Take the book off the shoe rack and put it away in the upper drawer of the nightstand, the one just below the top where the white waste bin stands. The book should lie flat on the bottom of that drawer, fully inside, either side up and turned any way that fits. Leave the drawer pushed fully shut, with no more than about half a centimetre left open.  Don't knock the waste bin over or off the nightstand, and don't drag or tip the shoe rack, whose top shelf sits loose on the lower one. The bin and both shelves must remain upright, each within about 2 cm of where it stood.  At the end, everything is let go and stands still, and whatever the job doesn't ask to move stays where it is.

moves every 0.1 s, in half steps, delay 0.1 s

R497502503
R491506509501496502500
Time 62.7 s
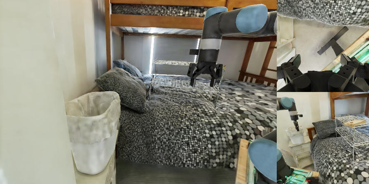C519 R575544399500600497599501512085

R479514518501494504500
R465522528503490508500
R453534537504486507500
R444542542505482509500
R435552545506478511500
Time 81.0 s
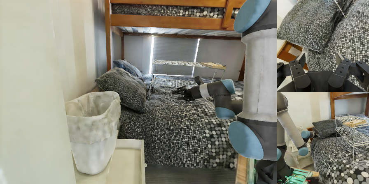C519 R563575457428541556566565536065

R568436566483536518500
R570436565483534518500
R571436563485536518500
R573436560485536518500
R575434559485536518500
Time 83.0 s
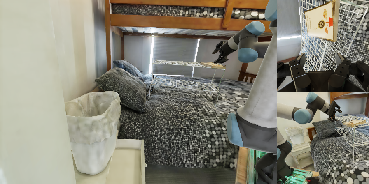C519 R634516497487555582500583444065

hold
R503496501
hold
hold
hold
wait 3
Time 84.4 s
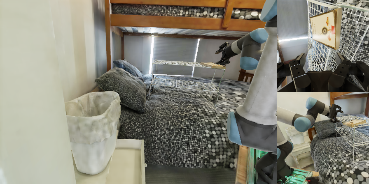C519 R638518498486544589499590456065

R514534504526494502500
R509526501517496501500
R508526504517496501500
R508526506518496503500
R511532507522494503500
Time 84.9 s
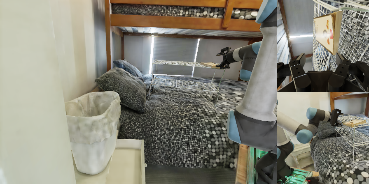C519 R640523499483528594501596471065

R508524506518496503500
R506524506515496501500
R505522509515498501500
R505524509515496501500
R504520507513496502500
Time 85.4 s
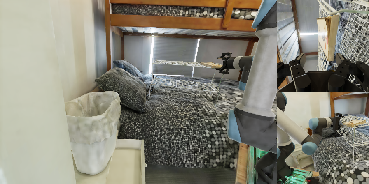C519 R642527501480514597500599486065

R504516507511496501500
R504512507509498501500
R503510508506498500500
R501510508504500501500
R499510509504500501500
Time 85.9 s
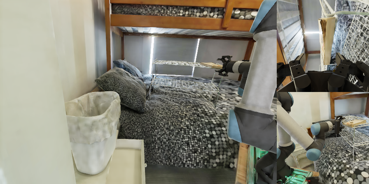C519 R643530502478506597500600494065

R499508509
R499508509
R498506507503498501500
R498508507
R497506505
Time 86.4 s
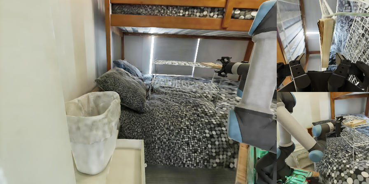C519 R644531504478503597500600497065

R498506507
R497506505502498499500
R496506506
R497506505
R497506505
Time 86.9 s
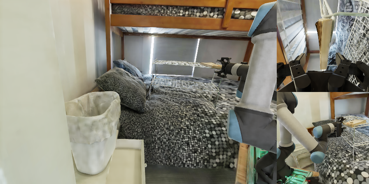C519 R644532505477502597500600498065

R497506505503500501500
R497506505
R497506505
R497506505
R497506505
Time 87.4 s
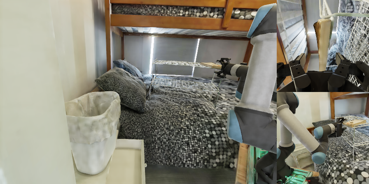C519 R644533506477500597500600499065

R497504503502498499500
R496504501
R496502501
hold
hold
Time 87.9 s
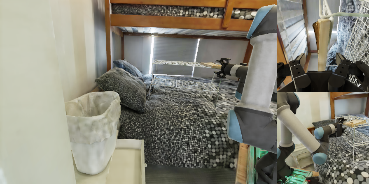C519 R644533507476500597500600500065

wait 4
R498500501500500500460
R498500501500500500460
R500500500500500500460
R500500500500500500460
R500500500500500500467
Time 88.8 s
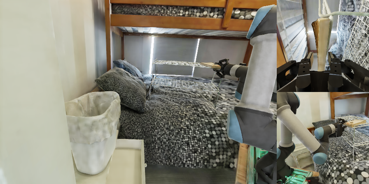C519 R643533507476500597500600500028

R502500499500500500476
R502500499500500500485
R502500499500500500485
R500500500500500500485
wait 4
R500488500
R500476500
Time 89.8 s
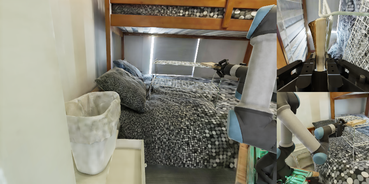C519 R643533507476500597500600500015

R500440500
R500412500
R485392486500500500490
R470392474497500499490
R450400458491500499490
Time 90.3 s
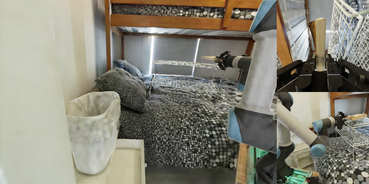C519 R642518506476501597499600499015

R441410450487500498490
R434418442484500497490
R432422441484500497490
R429424439484500497490
R427428438484500497490
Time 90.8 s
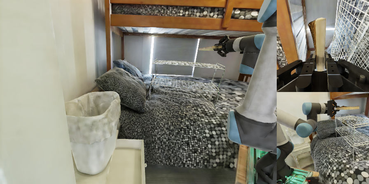C519 R629498495476512596501599488015

R427428438484500497490
R426430436484500497490
R426430436484500497490
R425430434484500497490
R425430434484500497490
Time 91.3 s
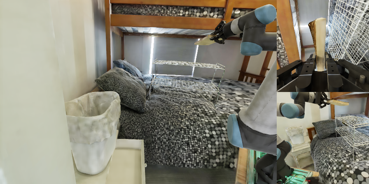C519 R613483481477526594502597474015

R425432434485500499490
R452456457491498499490
R479480482
R499496498
R499496498
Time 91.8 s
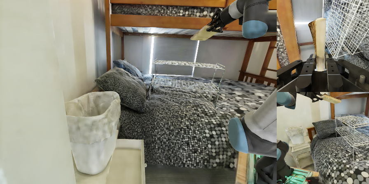C519 R602473472477534591503594466015

R499496496
R499496496
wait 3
R496504501
R484518509496500501490
R466538520491500505490
R446562528485500507490
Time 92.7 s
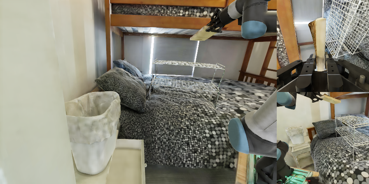C519 R601474472477534591503594466015

R426582531484500509490
R403604530480500509490
R379624523477502508490
R358640511477502506490
R339656492478502503490
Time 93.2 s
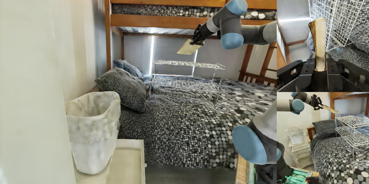C519 R579496478475546585497588452015

R325668470477502501490
R317678443480502498490
R313682415484502495490
R318684384487502494490
R328680357491502492490
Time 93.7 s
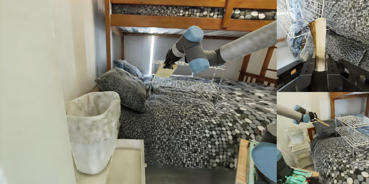C519 R539534467476558578497579439015

R346674334497502491490
R370664318501500489490
R394654308506498492490
R418640304510496492490
R440624309513496496490
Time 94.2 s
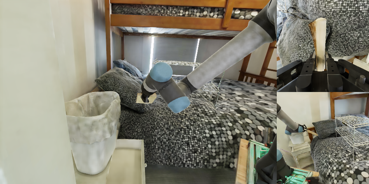C519 R507571428480560578502579439015

R463606320515496495490
R482590339515496499490
R494574363515494499490
R502558387513494500490
R506544416510496499490
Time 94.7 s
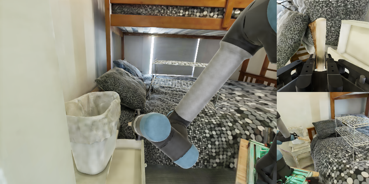C519 R499592391478551583505586449015

R506528449
R506514479
R504506494
R504506499
R504504499
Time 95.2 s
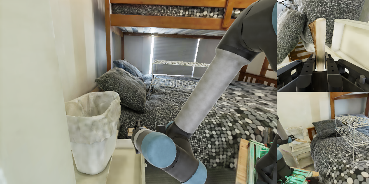C519 R500596382477548585506588452015

R504504499
hold
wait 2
R496512501
R490522501
R486530503
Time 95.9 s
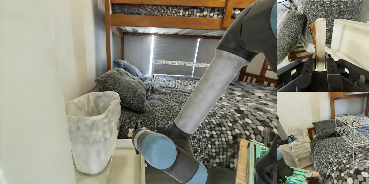C519 R500597382477548585506588452015

R484530503
R489524504
R487522504
R487524504
R485528505
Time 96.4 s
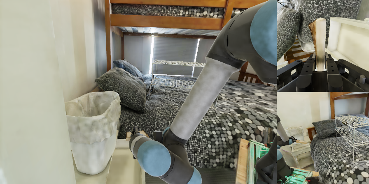C519 R497604382477548585506588452015

R485530507
R487524506
R487524506
R487524506
R485530507
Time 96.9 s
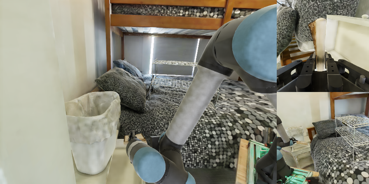C519 R495609383477548585506588452015

R485530507
R487524506
R487524506
R487526506
R486530509
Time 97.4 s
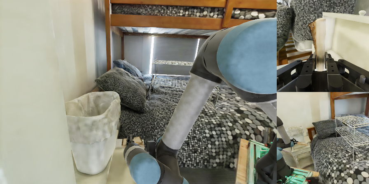C519 R492616384477548585506588452015

R488530508
R490524508
R489524506
R488526508
R488530508
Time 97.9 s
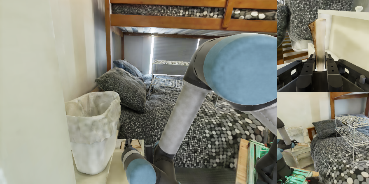C519 R490621384477548585506588452015

R488532508
R492524507
R492526507
R492526509
R491532509
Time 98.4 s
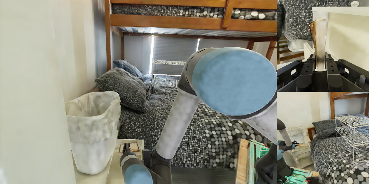C519 R488628385477548585506588452015

R491532509
R492526509
R496520506
R497518505
R497516503
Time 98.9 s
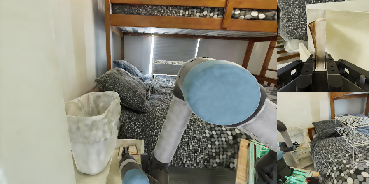C519 R487634386477548585506588452015

R497514503
R498512501487500500514
R498514501477500499514
R499518503468500498531
R497520505468500498524
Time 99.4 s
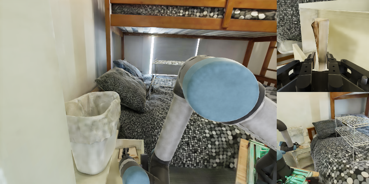C519 R487638386478556580507583444026

R497524509470500497534
R496524514472500499524
R498518513482500497517
R498516513485502499525
R497518516487502498517
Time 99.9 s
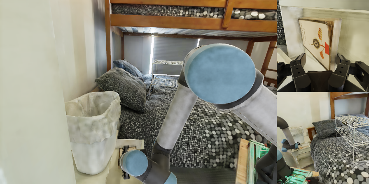C519 R487644388479572567509569428064

R495514516487502500516
R496514512485500501508
R496518508483500499505
R496514508485500501500
R499508503487500500500
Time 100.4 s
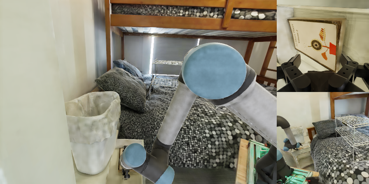C519 R486649390480579558510560421085

R500506500487500500500
R501506496487500498500
R500502494489500499500
R501494489492500501500
R501492489494502500500
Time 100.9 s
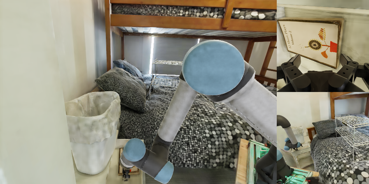C519 R487652388481584550511552416085

R501492491
R503468495
R505444496
R504450499
R500478500
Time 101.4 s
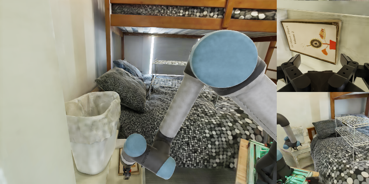C519 R488646386482586548510551414085

R498496501
R498496501
R498496501
R498496501
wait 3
R523474499496500501500
R546450499
R563434500490500508500
R566438503485500511500
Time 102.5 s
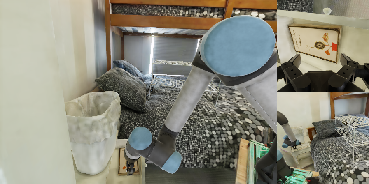C519 R493639386481586547509549413085

R569440504480500515500
R569442504479500513500
R569442504479500513500
R570444506479500513500
R553472508483500512500
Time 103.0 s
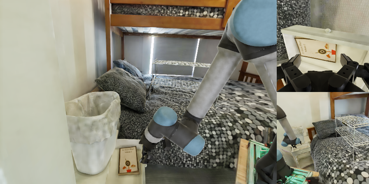C519 R509625386472590532505535406085

R536498507489500510500
R525518506490500508500
R525520506490500508500
R528522508490498508500
R527522506490498508500
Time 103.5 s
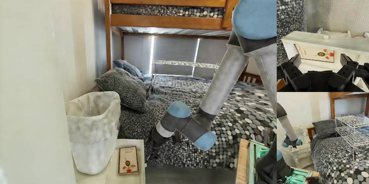C519 R517625388465591523503526403085

R521526506490500508500
R514532504489500506500
R512536504489500506500
R511536503489500506500
R512536504490500508500
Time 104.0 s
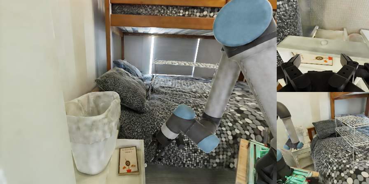C519 R521631389459590516502518402085

R511536503490500508500
R509526503493500504500
R504526501493500504500
R503528501493500504500
R501536504490500508500
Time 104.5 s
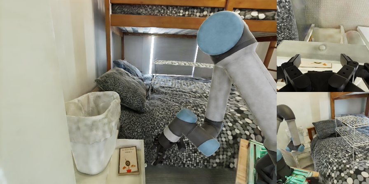C519 R522637389454588510501512401085

R501534504490500508500
R499536504490500508500
R499536504489500506500
R499526504493500504500
R495522504
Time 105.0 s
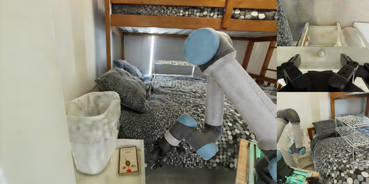C519 R522644390450586503500503400085

R486524503499498503500
R482530502
R482530502496500501500
R482528502
R482530502497500503500
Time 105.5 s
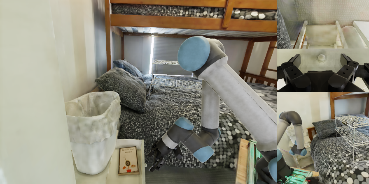C519 R519649391448586501501501400085

R485522501
R480514498
R474506498499500504500
R468508498500500506500
R470508497500500506500
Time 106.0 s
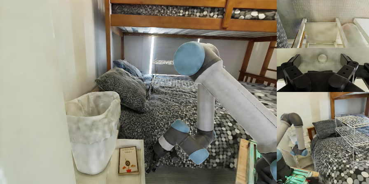C519 R514652391446584500501500400085

R468508498500500506500
R468506498500500506500
R472506499
R472506499499500504500
R472506497500500506500
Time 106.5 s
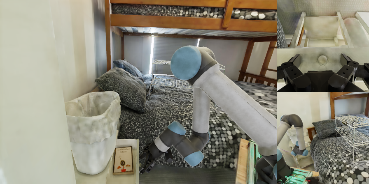C519 R507653391442581500500501400085

R468508498498500507500
R468508498500498506500
R468508498500498506500
R467506496500500506500
R473506496
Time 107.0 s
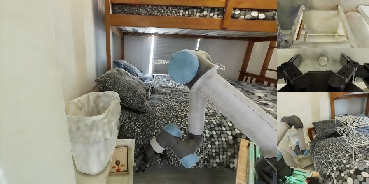C519 R500653391438578500501501400085

R473506496500500506500
R472508497500498506500
R467508496500500506500
R467508496500500506500
R467508496500500506500
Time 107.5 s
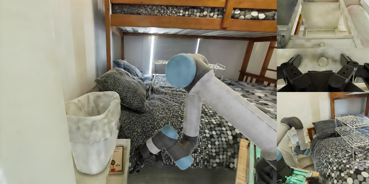C519 R493654391434575500500501400085

R468508498498498507500
R474508498
R474508498499500504500
R472508497500500506500
R467510496500500506500
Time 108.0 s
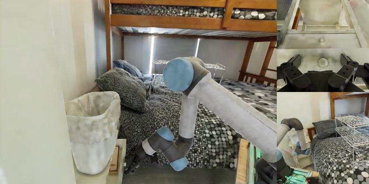C519 R486654391430572500501501400085

R469510496500500506500
R469508496500500506500
R472508497
R474508498499500504500
R484508497
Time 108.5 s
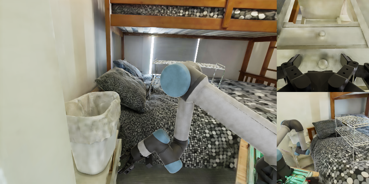C519 R479655391427568500500501400085

R486508496499500503500
R486508496499498503500
R482508497499498504500
R484508497
R486508496
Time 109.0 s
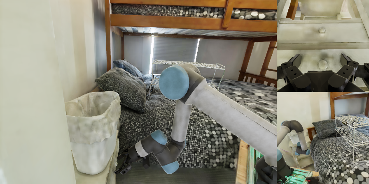C519 R475655391425566500501500400085

R486508496501500502500
R489508497
R491508497499500503500
R492506496
R491508497
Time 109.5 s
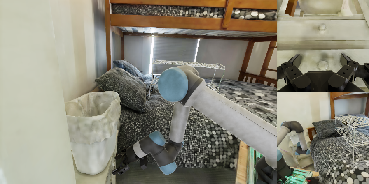C519 R472656391424564500501501400085

R492506496501500502500
R493506498
R495506497
R493508498
R495508497
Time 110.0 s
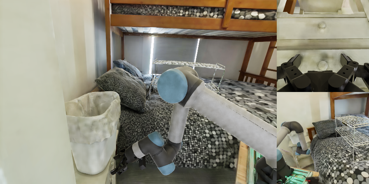C519 R470656391423563500501501400085

R495508497499500503500
R497508497
R495508497
R495506497
R495506497
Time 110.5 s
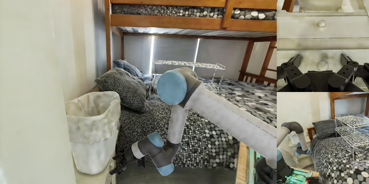C519 R469656391422562500501500400085

R497506497
R495506497
R495508497
R497508499
R499506498
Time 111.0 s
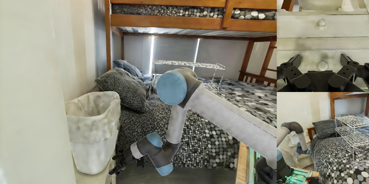C519 R468656391422562500501500400085

R499506498
R499506498
R499506498
R501504497
R501504497
R499504498
R499504498
R499504498
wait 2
R499504498
R497504499
R495502497
R493502498
R500500500
R500500500
hold
